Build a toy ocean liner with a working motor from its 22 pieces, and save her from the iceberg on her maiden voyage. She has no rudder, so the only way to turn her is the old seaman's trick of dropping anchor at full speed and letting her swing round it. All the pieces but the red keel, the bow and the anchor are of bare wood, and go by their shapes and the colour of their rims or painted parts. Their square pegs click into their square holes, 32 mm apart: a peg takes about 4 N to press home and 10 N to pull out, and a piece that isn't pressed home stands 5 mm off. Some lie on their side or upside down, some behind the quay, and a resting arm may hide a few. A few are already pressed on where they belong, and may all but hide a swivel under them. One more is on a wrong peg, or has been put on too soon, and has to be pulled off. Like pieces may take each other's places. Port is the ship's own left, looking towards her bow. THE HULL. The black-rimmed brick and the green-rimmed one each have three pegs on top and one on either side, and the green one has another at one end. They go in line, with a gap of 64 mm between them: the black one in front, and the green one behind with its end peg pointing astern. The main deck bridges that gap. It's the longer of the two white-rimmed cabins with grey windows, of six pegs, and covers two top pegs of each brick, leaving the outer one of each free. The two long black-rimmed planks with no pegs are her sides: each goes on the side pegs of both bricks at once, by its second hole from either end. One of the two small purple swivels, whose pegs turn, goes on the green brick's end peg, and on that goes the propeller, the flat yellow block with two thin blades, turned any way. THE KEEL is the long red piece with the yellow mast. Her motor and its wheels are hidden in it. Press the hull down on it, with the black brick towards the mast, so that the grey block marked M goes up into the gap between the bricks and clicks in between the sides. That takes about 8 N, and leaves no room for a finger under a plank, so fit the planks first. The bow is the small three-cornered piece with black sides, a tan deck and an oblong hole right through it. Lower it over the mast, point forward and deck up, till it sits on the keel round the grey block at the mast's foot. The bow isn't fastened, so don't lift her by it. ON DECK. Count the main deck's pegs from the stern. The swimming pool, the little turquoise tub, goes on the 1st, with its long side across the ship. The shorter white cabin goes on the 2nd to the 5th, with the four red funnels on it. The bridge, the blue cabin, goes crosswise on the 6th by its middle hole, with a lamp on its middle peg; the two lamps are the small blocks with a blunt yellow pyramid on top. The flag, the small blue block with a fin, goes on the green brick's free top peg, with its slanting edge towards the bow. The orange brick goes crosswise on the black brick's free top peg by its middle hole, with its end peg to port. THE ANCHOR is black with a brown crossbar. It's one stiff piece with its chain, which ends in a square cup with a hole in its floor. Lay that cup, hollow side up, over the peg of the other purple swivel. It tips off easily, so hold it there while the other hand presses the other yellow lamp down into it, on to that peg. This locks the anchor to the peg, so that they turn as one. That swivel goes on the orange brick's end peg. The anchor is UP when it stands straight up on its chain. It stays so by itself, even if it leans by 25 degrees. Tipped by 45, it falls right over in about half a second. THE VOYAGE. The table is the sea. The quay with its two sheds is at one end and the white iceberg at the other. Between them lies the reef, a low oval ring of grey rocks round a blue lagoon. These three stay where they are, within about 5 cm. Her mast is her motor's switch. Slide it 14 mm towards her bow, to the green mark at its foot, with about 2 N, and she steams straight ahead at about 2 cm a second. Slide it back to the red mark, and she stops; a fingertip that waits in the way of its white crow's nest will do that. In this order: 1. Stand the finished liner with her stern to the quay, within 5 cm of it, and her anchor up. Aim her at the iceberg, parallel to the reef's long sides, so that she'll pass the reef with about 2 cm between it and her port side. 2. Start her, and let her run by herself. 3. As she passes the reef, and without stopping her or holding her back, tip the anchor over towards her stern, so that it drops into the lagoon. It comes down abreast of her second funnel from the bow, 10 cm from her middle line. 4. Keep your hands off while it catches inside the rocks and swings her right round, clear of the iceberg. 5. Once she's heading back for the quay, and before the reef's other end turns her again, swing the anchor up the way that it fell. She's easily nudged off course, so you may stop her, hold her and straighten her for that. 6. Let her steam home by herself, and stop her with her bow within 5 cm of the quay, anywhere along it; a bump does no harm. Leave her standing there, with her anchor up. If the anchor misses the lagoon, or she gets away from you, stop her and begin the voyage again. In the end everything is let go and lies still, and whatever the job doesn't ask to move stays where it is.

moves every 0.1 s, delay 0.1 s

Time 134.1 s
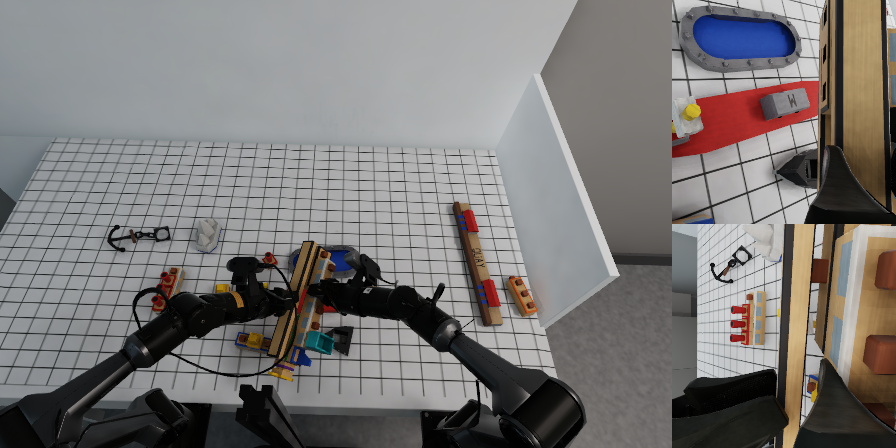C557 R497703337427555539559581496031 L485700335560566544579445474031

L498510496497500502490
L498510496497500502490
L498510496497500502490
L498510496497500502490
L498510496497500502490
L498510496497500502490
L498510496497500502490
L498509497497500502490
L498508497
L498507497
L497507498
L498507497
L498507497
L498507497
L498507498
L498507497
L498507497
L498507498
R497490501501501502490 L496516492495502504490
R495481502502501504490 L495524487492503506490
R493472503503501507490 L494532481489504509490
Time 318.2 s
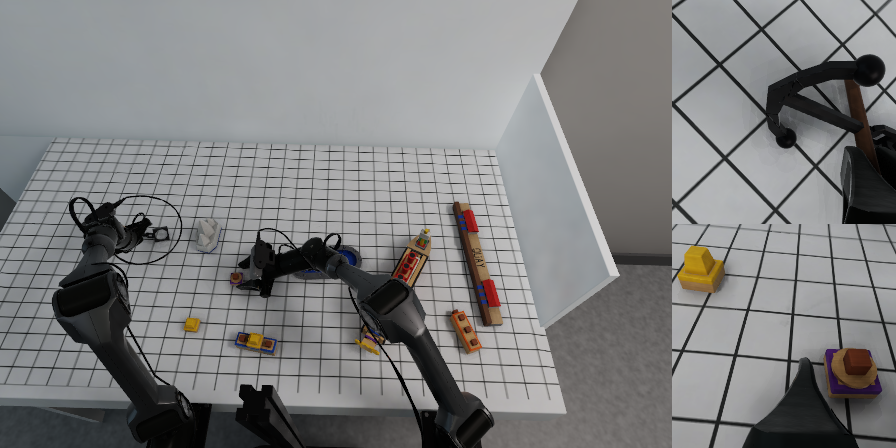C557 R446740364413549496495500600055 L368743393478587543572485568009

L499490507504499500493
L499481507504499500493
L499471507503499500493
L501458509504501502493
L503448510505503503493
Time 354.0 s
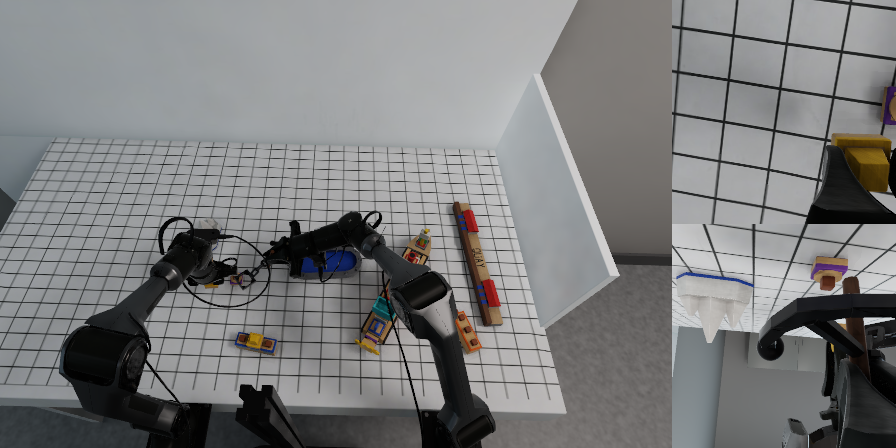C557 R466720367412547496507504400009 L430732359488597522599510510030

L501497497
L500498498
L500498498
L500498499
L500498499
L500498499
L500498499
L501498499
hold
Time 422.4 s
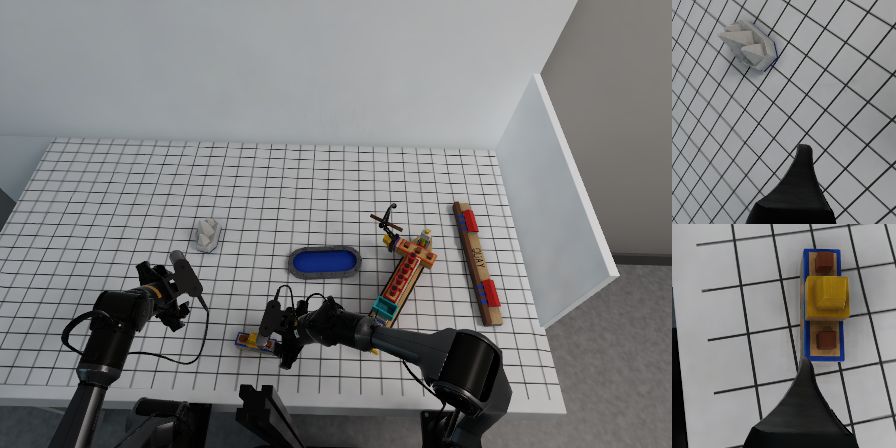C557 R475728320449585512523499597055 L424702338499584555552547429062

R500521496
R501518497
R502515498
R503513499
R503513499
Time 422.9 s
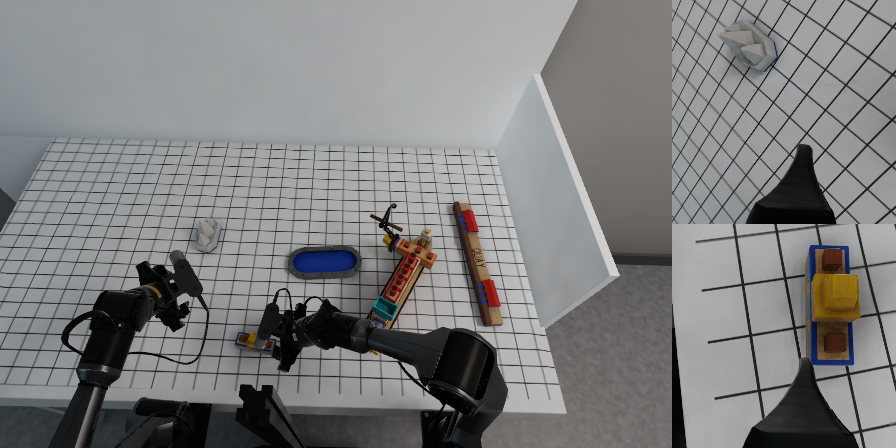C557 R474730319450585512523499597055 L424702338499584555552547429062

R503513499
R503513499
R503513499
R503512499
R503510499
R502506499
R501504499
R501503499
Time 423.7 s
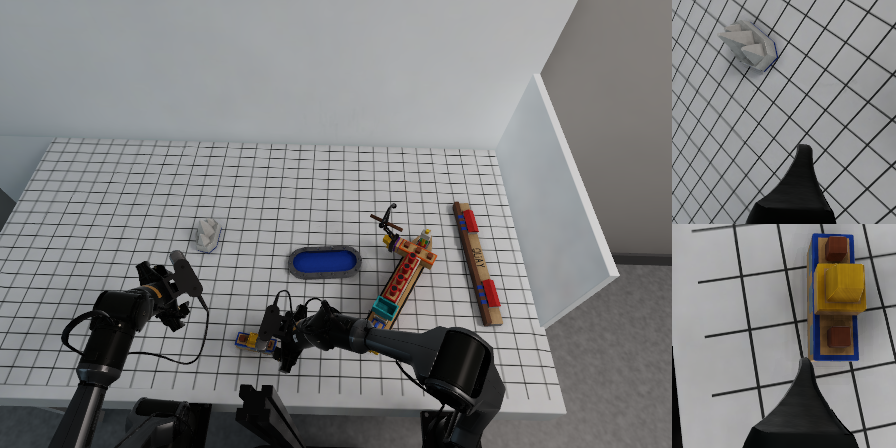C557 R475733319451586512522499597055 L424702338499584555552547429062

R501503499
R501503499
R501503499
R501503500
R501503500
R501504499
R501504499
R501503500
R498510500
R494516501499499499500
R491521501
R489521501
R488516502
R488513502
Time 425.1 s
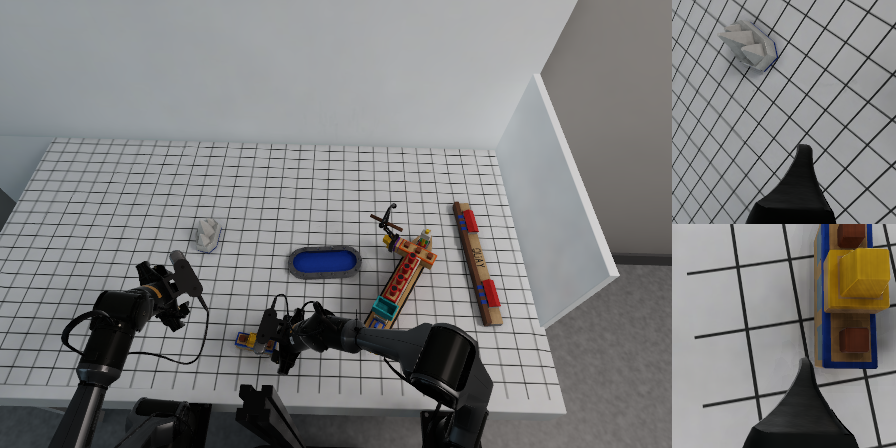C557 R472740320453587511522500598055 L424702338499584555552547429062

R490510502
R491509502
R493505501
R495502501
R496500500501499501464
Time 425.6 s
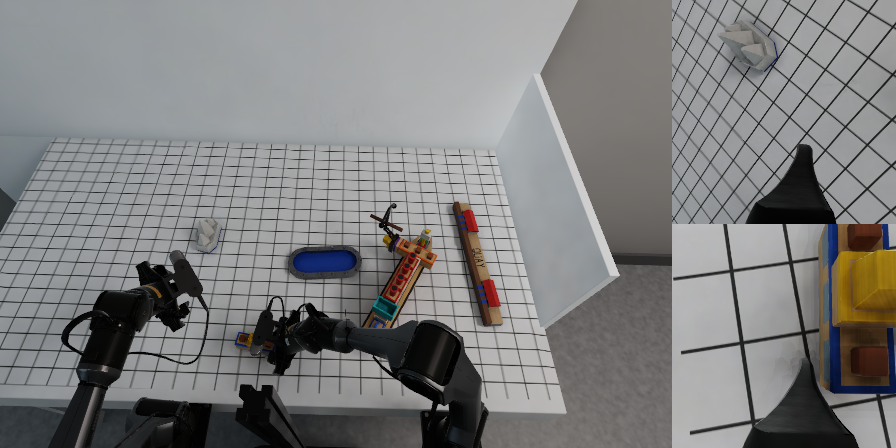C557 R470744320452587511522500598055 L424702338499584555552547429062

R497499500501499501464
R497499500500499501477
R498500500500500501488
R498500500500500501488
R498500501500500500488
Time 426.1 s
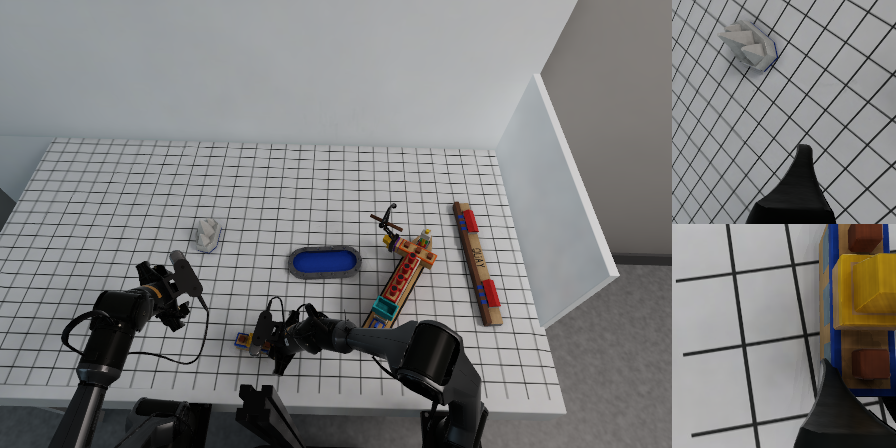C557 R470744320452587511522500598031 L424702338499584555552547429062

hold
R498500501
R498490501
R498480501
R500471502
R501463504501500501490
R507456517502503503490
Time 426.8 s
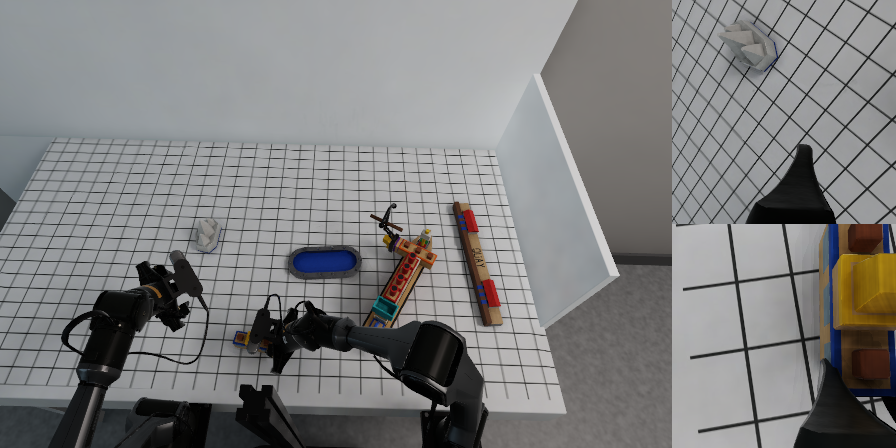C557 R469738320452587510521500598031 L424702338499584555552547429062

R514452529502505503490
R523451540502507503490
R528452544503508503490
R533455544503507503490
R535456542503507503490
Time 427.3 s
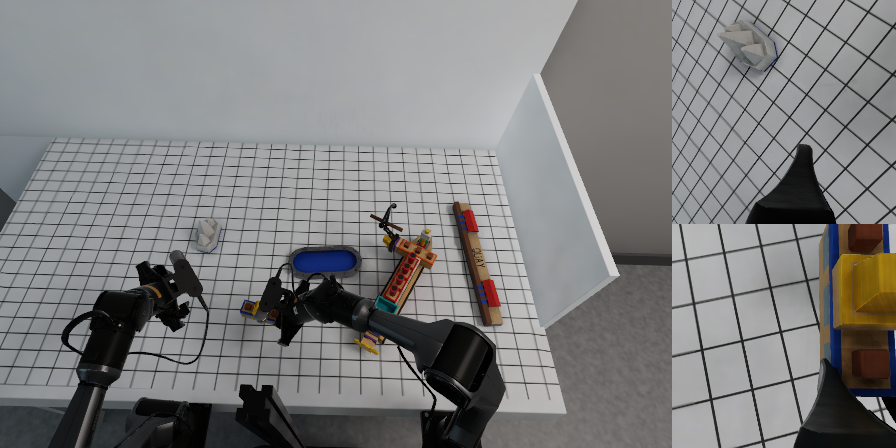C557 R478721335451585518530498595031 L424702338499584555552547429062

R539458540503507503490
R541459539504507503490
R539464533504506503490
R536468527504505502490
R533471523503504502490
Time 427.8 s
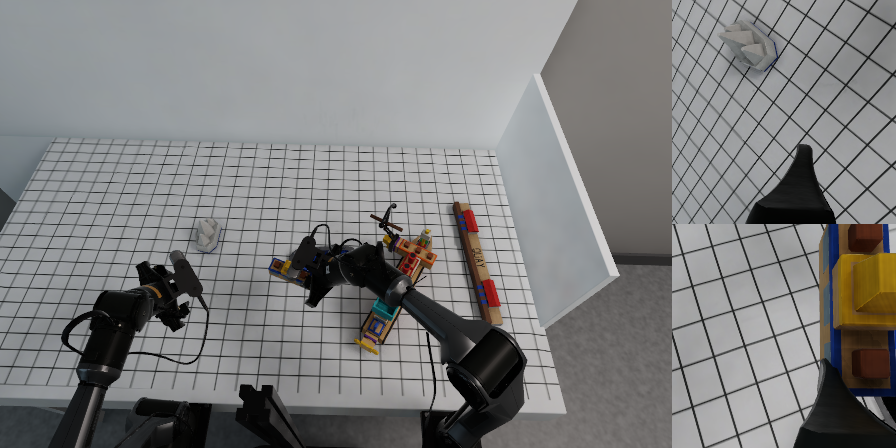C557 R494707350451583526540495591031 L424702338499584555552547429062

R533473521503504502490
R534473520503504502490
R534474519504504502490
R535475518504503501490
R536475517504503501490
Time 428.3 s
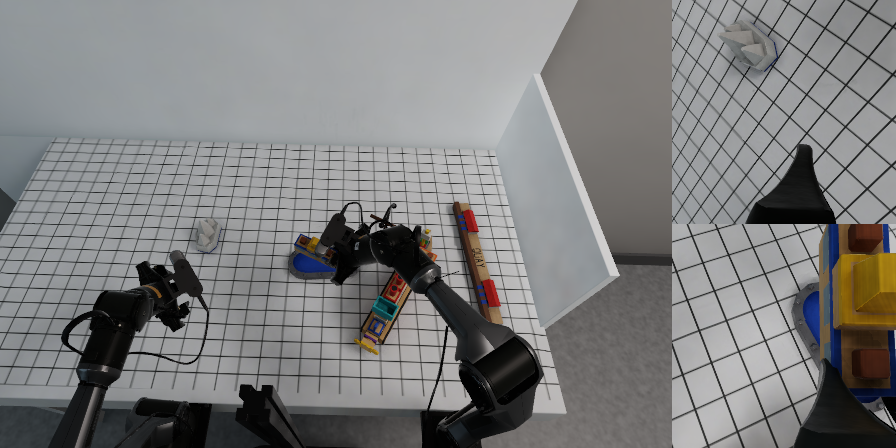C557 R508699359453582533547492588031 L424702338499584555552547429062

R537476516504503501490
R538477514504503501490
R539478513504503501490
R539479512504503500490
R540480511504503500490
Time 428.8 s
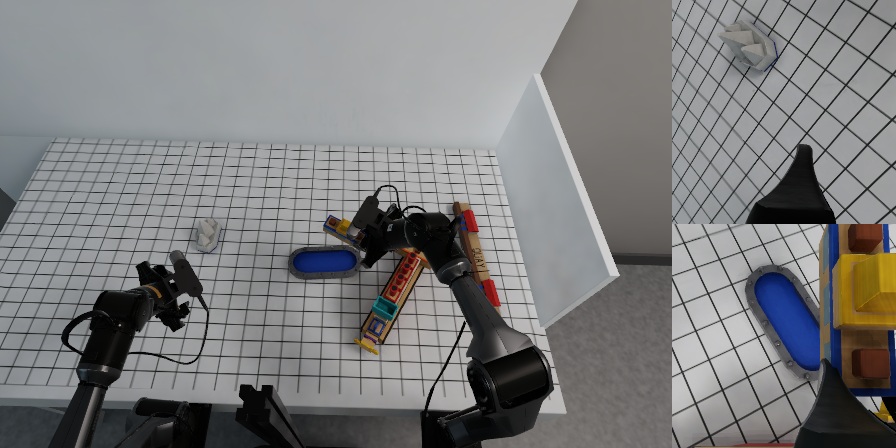C557 R525693366455581539552488585031 L424702338499584555552547429062

R540482510504503500490
R540483509504503500490
R541486508504502499490
R541488508504502499490
R541490507503502499490
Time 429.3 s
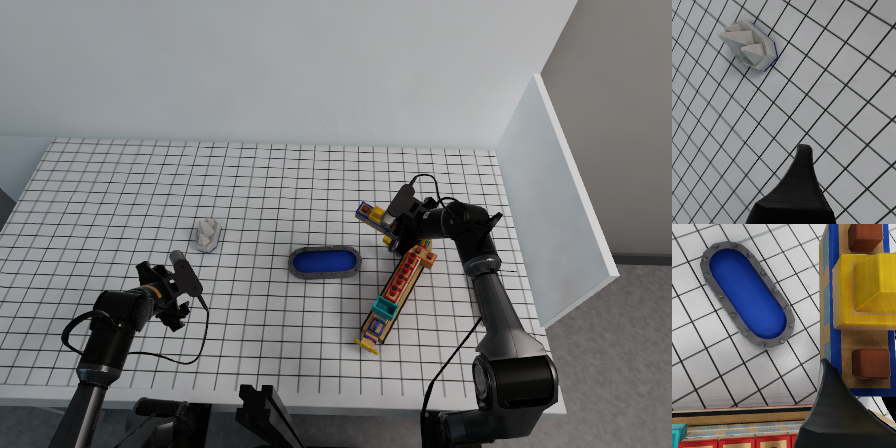C557 R543689370459580544556484581031 L424702338499584555552547429062

R541495506502502499490
R541500505
R540505505500501499490
R537515503498500499490
R534522502496499500490
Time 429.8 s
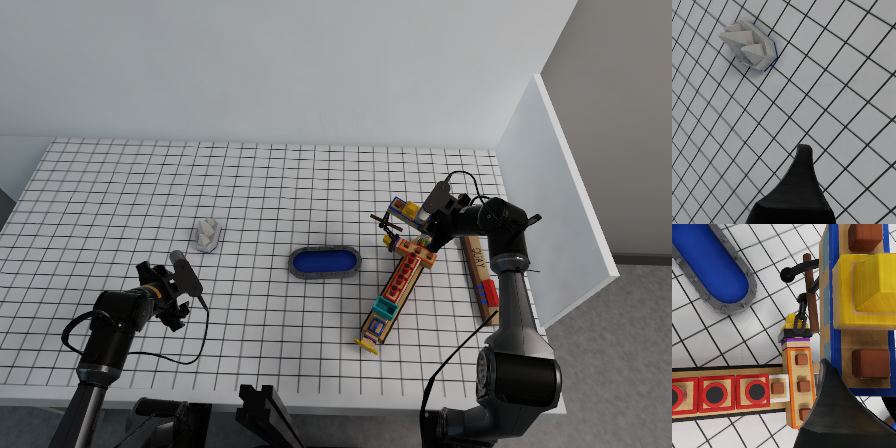C557 R561690373463580547559481579031 L424702338499584555552547429062

R531526500495499500490
R520535495492498501490
R511539491491497502490
R504538490491496503490
R502527493493497503490
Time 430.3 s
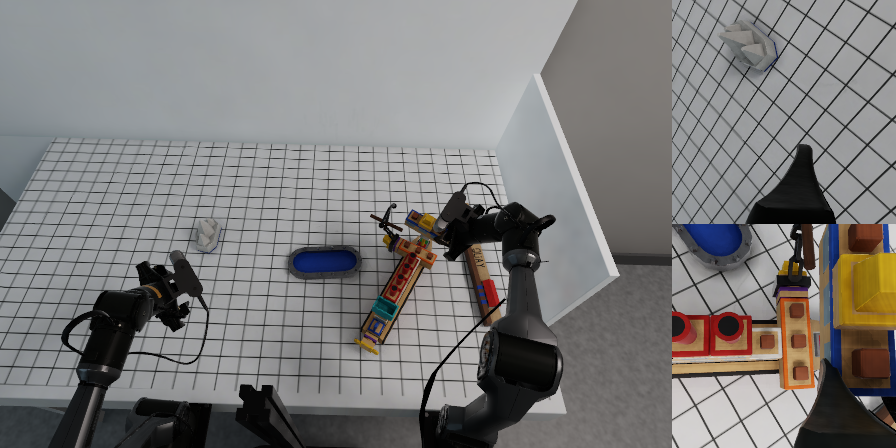C557 R569703371462585538557489582031 L424702338499584555552547429062

R497520493495498502490
R494516492496498502490
R493515491496498502490
R493514493496498502490
R493512495497498502490
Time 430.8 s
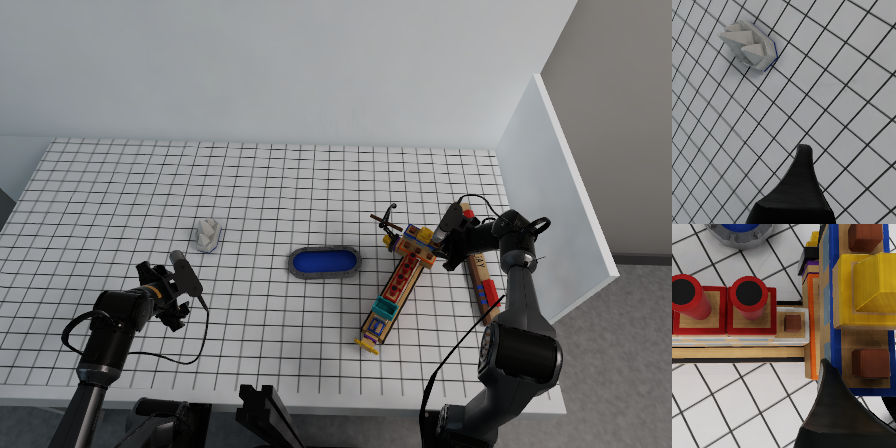C557 R569710368460586531555495583031 L424702338499584555552547429062

R494509496498498501490
R494507496498499501490
R493507496
R493508495498499501490
R493508494497498501490
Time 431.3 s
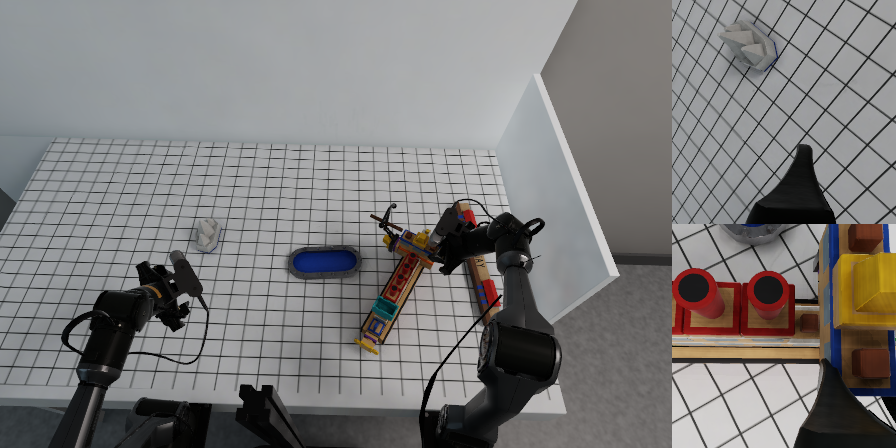C557 R567713366459587528554498584031 L424702338499584555552547429062

R495505496
R497504497
R498503497
R498502497
R498502497
R498502497
R498502497
R498502497
R498502498
R499502498
hold
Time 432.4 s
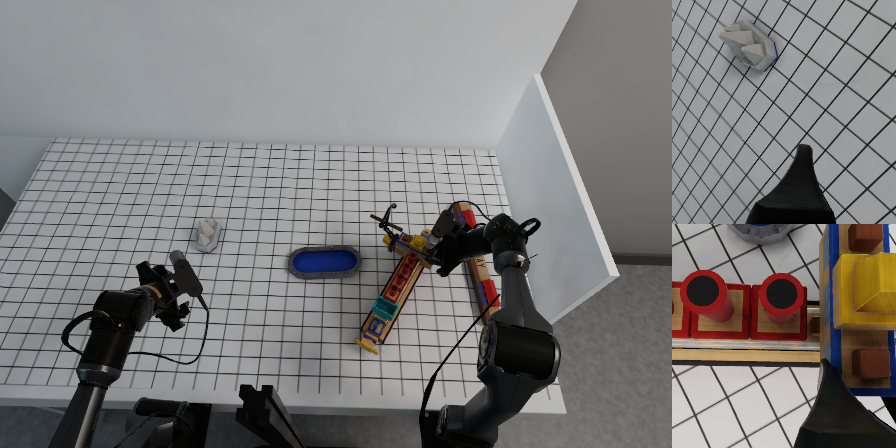C557 R566714366459587527553499585031 L424702338499584555552547429062

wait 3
R499503498
R499505496
R500507495
R500504497
R500502500502501500490
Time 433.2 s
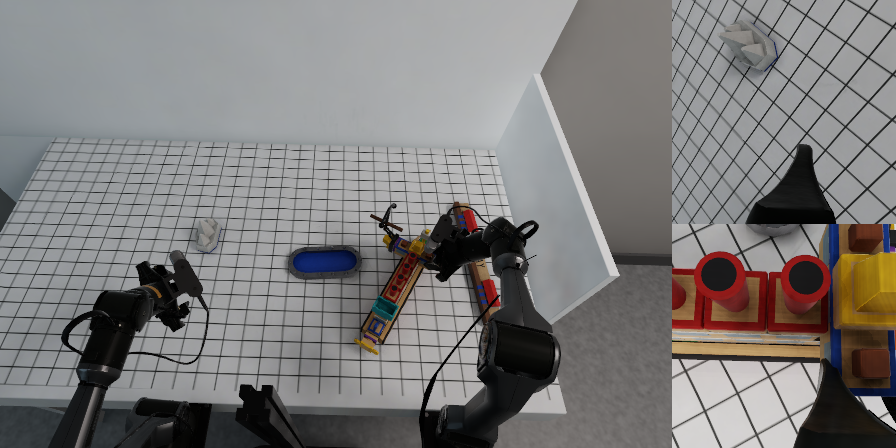C557 R565717364458588524552502585031 L424702338499584555552547429062

R500502499
R500502498
hold
R500497500
R500496500
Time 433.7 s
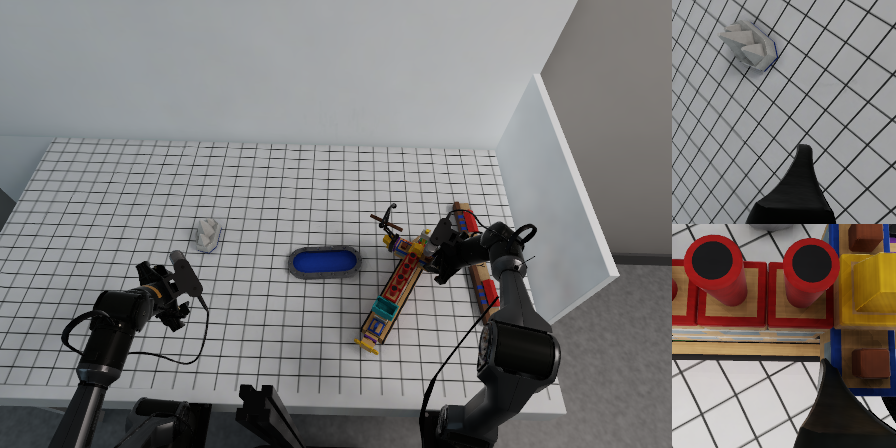C557 R565719363459587525553501585031 L424702338499584555552547429062

R500496500
R500496500
R500497500
R500497500
R501497500
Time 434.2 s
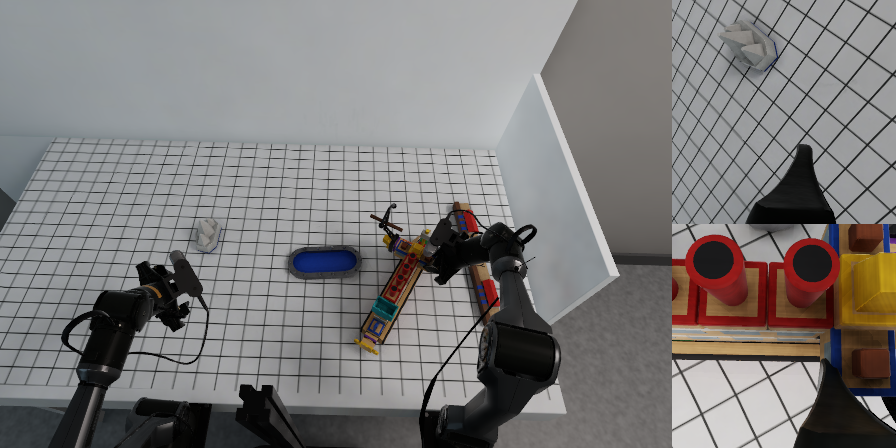C557 R565719363459587526553500585031 L424702338499584555552547429062

R501498500
R500498500
R500498501
R500498500
R501498500
R501498501
R500497501
R500497500
R500496500
R500496500
R500497500
R500497500
R500497500
R500497500
R500497500
R500497500
R500498500
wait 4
R500501500
R500503500
R500505500
R500506500
R500507500
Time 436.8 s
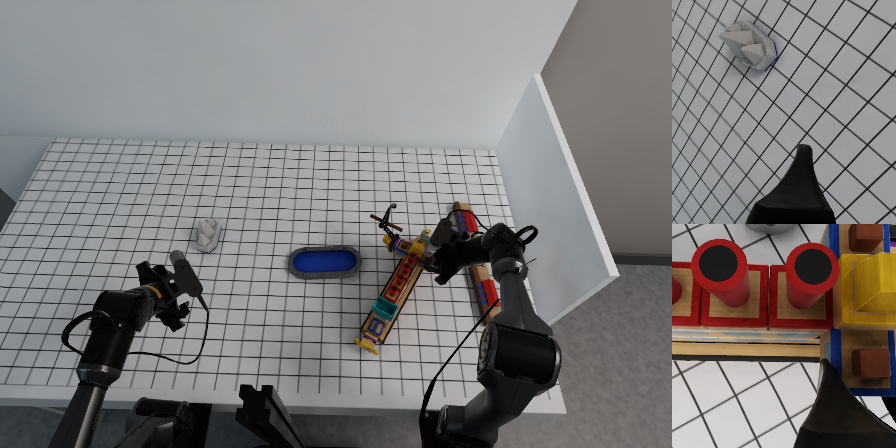C557 R565718363458587527553499585031 L424702338499584555552547429062

R501508500
R501515497497500500490
R501521493495499500490
R502525490493498499490
R502530487491498499490
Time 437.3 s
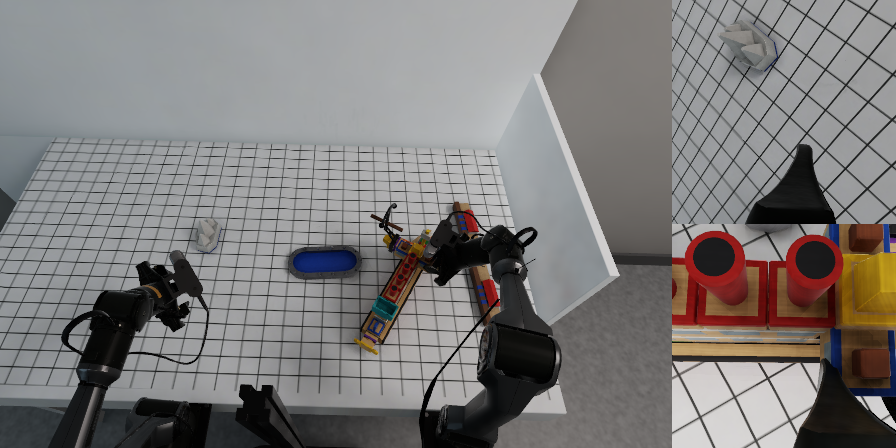C557 R566720363459587527554500584031 L424702338499584555552547429062

R501531483490497499490
R501536480488496499490
R501533480488496499490
R500531481489496499490
R500530481489497499490
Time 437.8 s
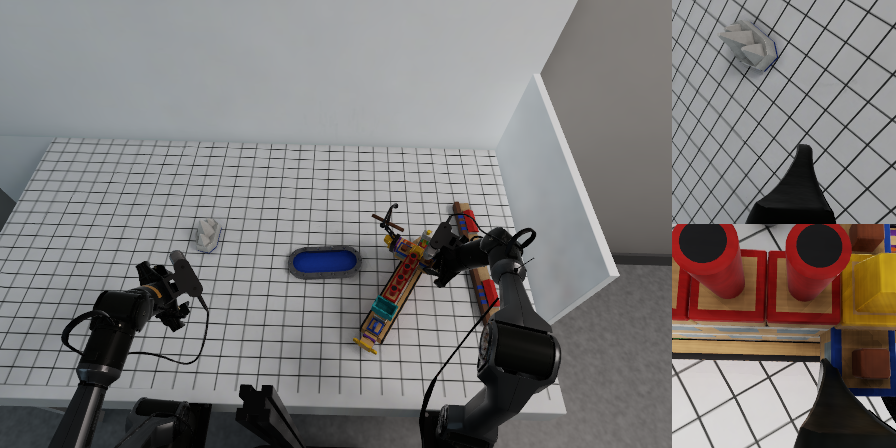C557 R566722363458587527554500584031 L424702338499584555552547429062

R500530481489497499490
R500524486491497499490
R500518490494498499490
R499513492495498500490
R499510493496498500490
R499507495497498500490
R499505496497498499490
R499502497498499500490
R499500498
R499498500500499500490
R499495501
R499495501
R499495501
R499496502
R499496502
R499496502
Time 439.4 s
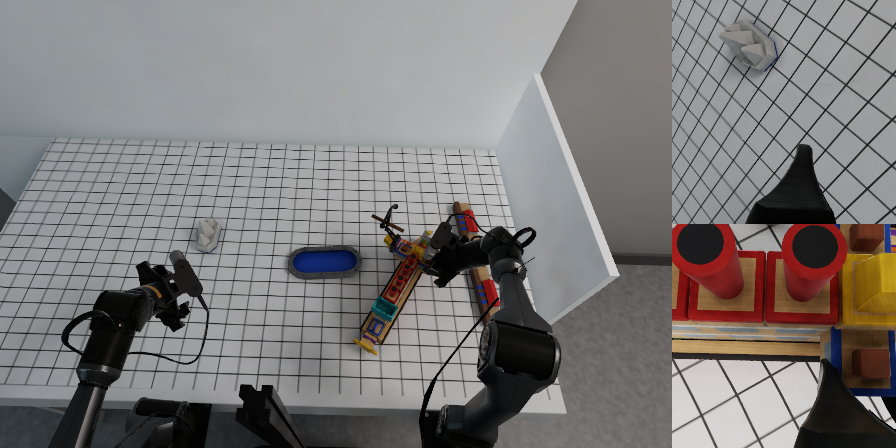C557 R566721363458587526554501584031 L424702338499584555552547429062

R499496502
R499496502
R499496502
R498497502
R498497503
R498497503
R498497503
R498497503
R498497503
R499500503
R499504502
R500504502
R500503502
R499503502502501500514
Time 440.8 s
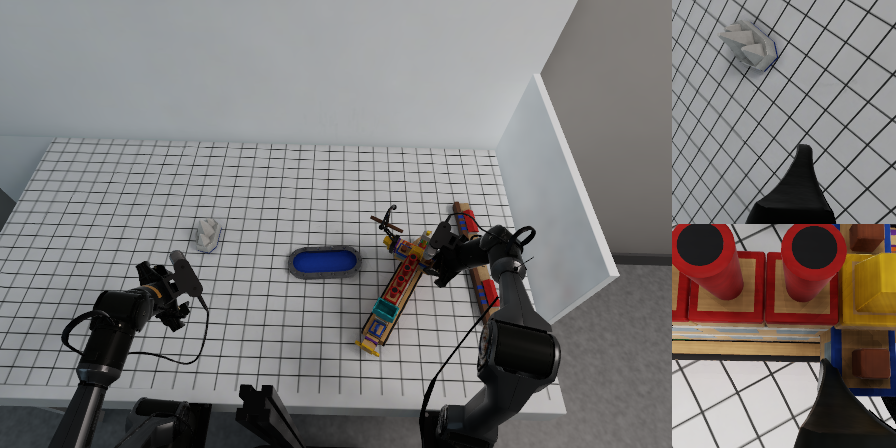C557 R566721363459588525553501585031 L424702338499584555552547429062

R500503502502501500512
R500503501501501500508
R502506499
R503507498
R503507498
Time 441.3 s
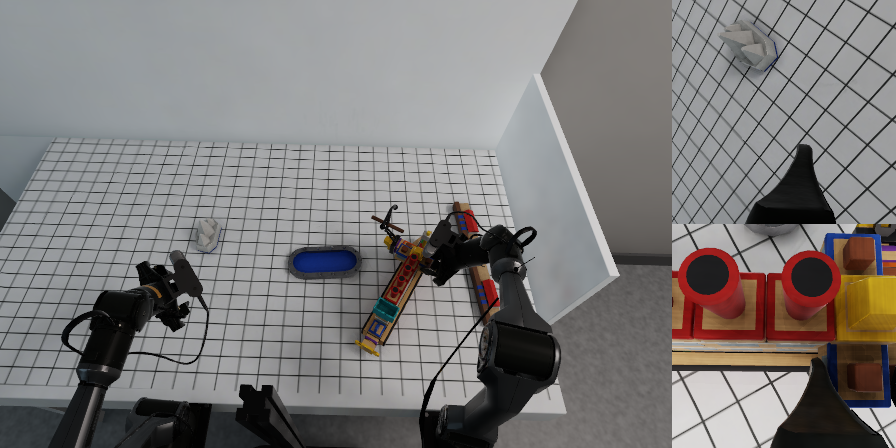C557 R564720363457586527554501584042 L424702338499584555552547429062

R503508498
R503508498
R508499496
R512491493
R516483491500500498523
R518481487498500498523
R514477487497506496512
R508474488496512494500
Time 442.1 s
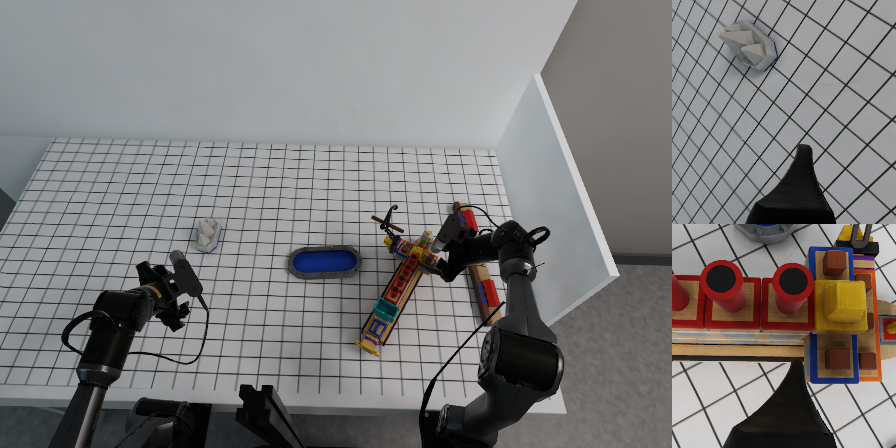C557 R568710362458586529555498584064 L424702338499584555552547429062

R501476488495519494500
R496480488493522494500
R493486488493524496500
R493489488493524496500
R493493489494525497500
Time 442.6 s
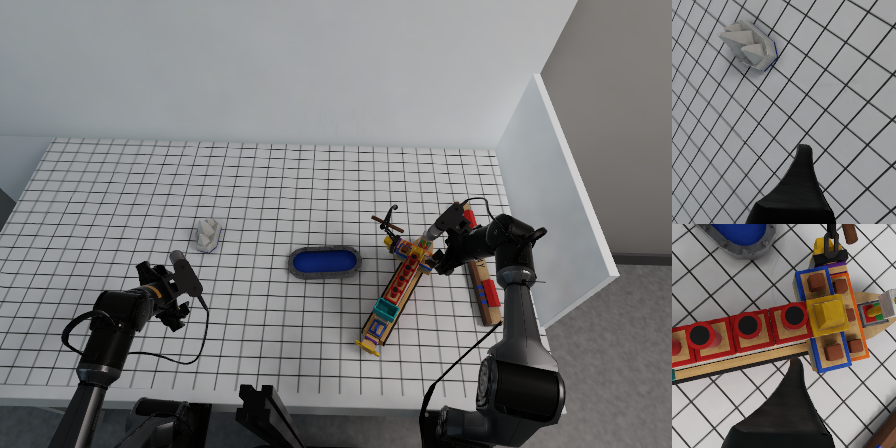C557 R564698358471589534576500565064 L424702338499584555552547429062

R492495490495525497500
R492498491495526497500
R492499491496526498500
R493501492497526498500
R493503493498525498500
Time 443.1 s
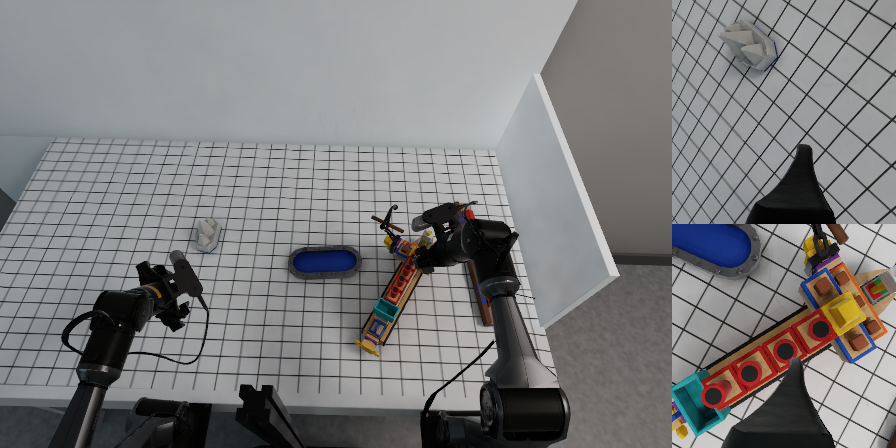C557 R558694354483592537594503535064 L424702338499584555552547429062

R492506493498525499500
R492507494499525499500
R491510494500526499500
R491513493500526499500
R490516493501525499500
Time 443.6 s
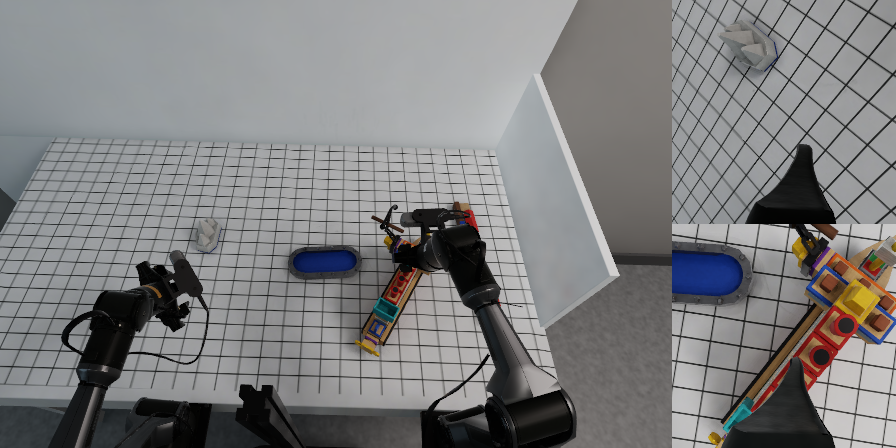C557 R550693351495592540600505501064 L424702338499584555552547429062

R489517494502525498500
R488520494503525498500
R487523494504525498500
R487531493504524497500
R489534493504522496500
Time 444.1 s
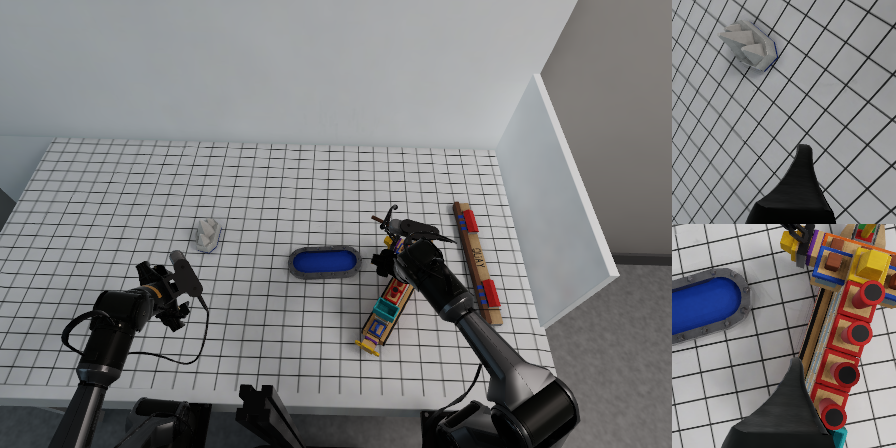C557 R542698346508590543594508467064 L424702338499584555552547429062

R494530496503515495500
R499527498503511494500
R502526499502507493500
R504526500502506493500
R504524500501504494500
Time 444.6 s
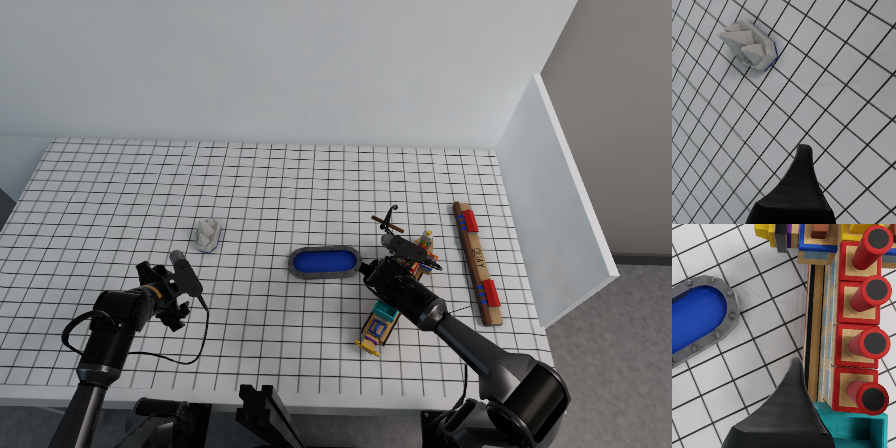C557 R540706343519588543586506449064 L424702338499584555552547429062

R504520501501502494500
R505518502500501494500
R507518502500500494500
R508518502499499494500
R509518501499499494500
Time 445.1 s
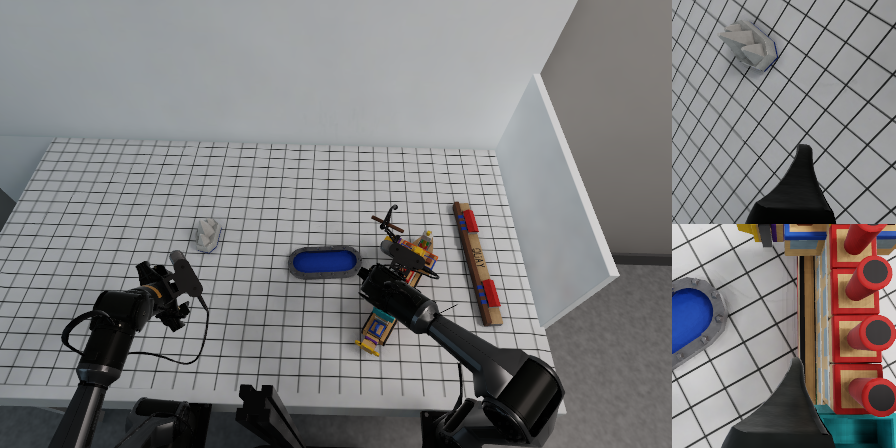C557 R540710342523588542583505445064 L424702338499584555552547429062

R507515502499499494500
R506513503500498494500
R505511503500498495500
R505511503500498495500
R505510503500497495500
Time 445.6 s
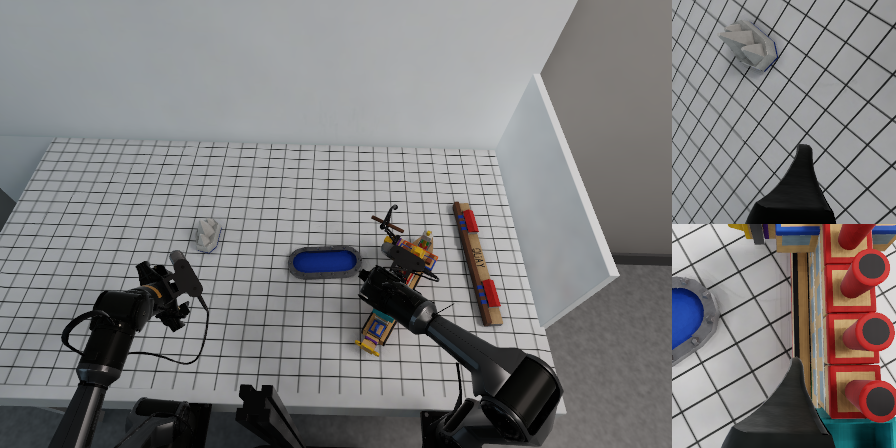C557 R541711342525588542583504444064 L424702338499584555552547429062

R505510503500497495500
R505510503500497495500
R504510503500497495500
R504510503500497495500
R504510503500497496500
R504510503500497496500
R504510503500497495500
R504510503500497495500
R505510503500498495500
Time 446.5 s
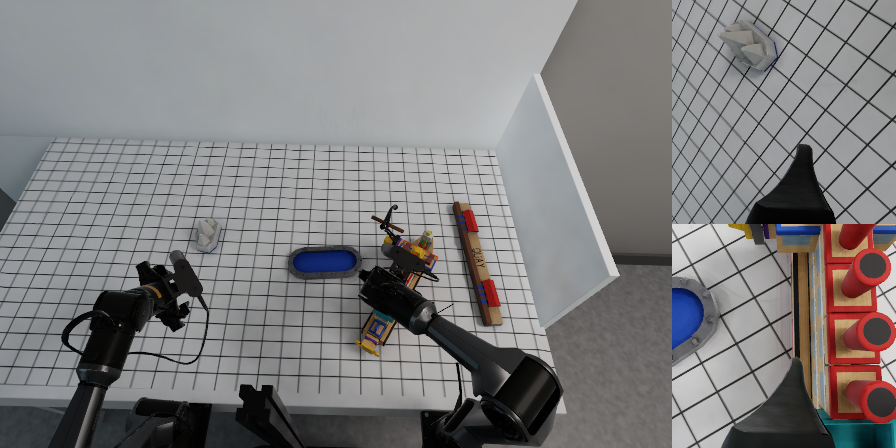C557 R541711342525587542583504444064 L424702338499584555552547429062

R508516505499497494500
R510522506499496492500
R511525508499495492500
R511526510500495493500
R510523510500496494500
R509521509500497495500
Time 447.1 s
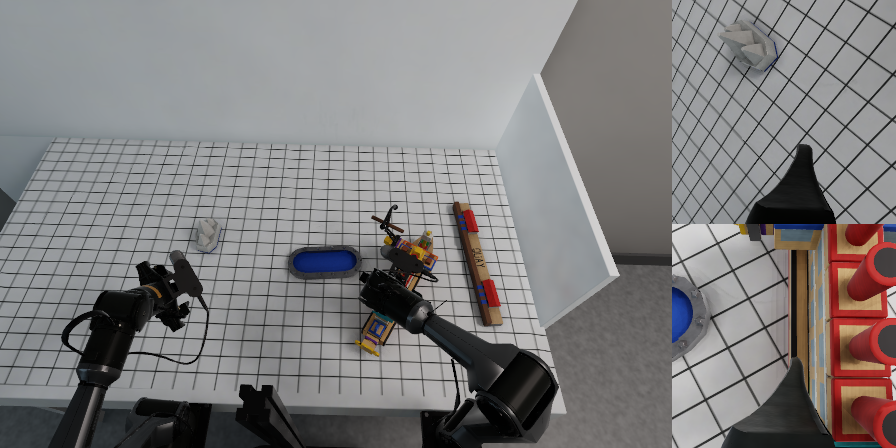C557 R543717343526587542584500446064 L424702338499584555552547429062

R509519508499497495500
R509518507499497496500
R508515505499497496500
R507513503500497495500
R506511502500497495460
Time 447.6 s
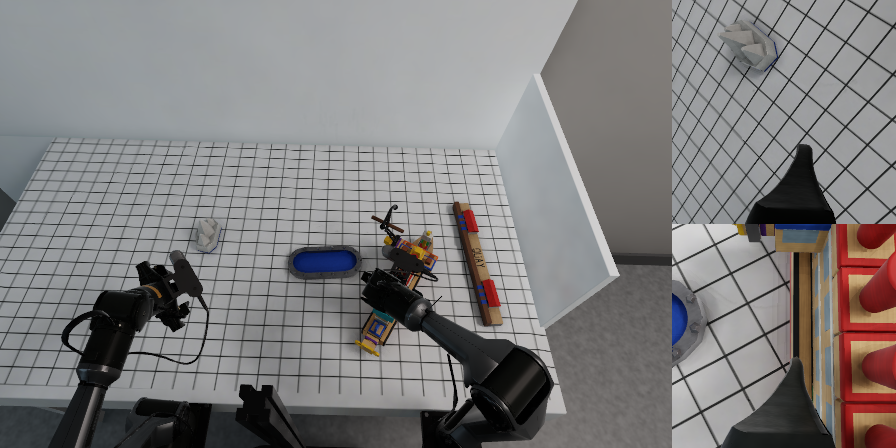C557 R544719345526587542584501446064 L424702338499584555552547429062

R506511502499497495460
R505511502499497496467
R505511502499497496487
R505511502499497496488
R505510502499497496488
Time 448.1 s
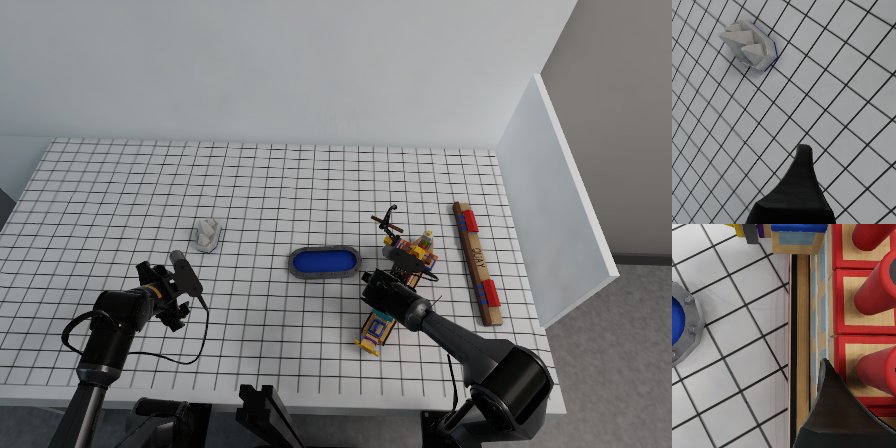C557 R544719345527586542584500446031 L424702338499584555552547429062

R504511502499497496488
R504511502499497496490
R505511502499497496490
R505504502499497496490
R504498502499497496490
R503494506499494496490
R500489510499492497490
R499490516499488498490
R497490522499485499490
R496491527500483499490
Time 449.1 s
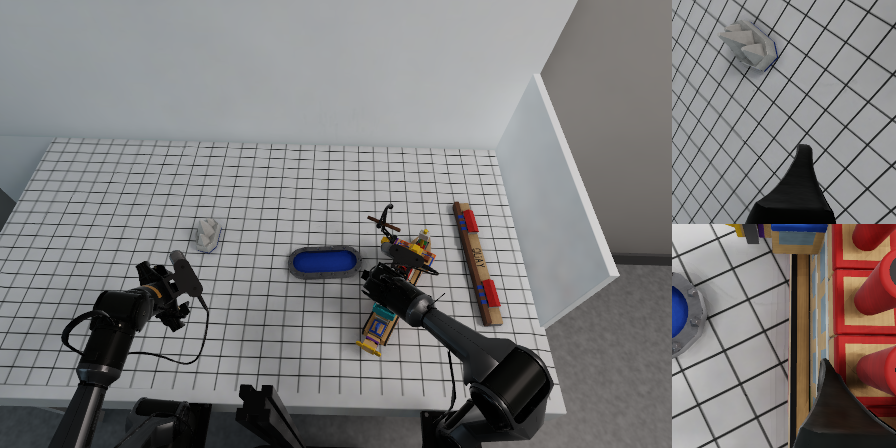C557 R544717346524589539588497452031 L424702338499584555552547429062

R495492530501482499490
R494492532501481499490
R494492534502480500490
R494491535503479500490
R495491536503480500490
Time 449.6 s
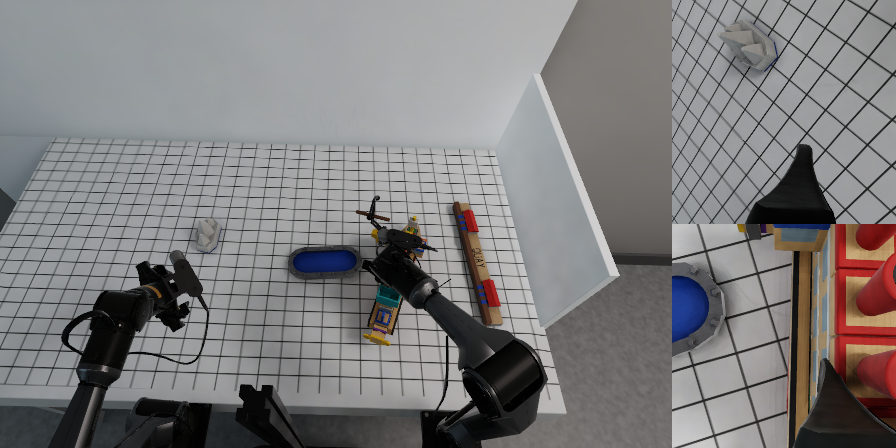C557 R543716355516591537595496469031 L424702338499584555552547429062

R496490537504480500490
R498489538504480500490
R499489538505480500490
R500488538506481499490
R502487539506481499490
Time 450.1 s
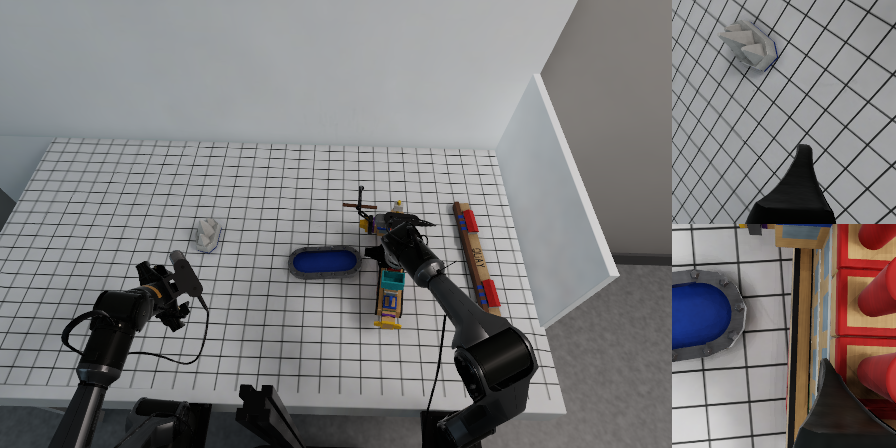C557 R544715365506593536599498490031 L424702338499584555552547429062

R503486539507481500490
R505486539507481500490
R506485538508482500490
R507484538509482499490
R508484537509483499490
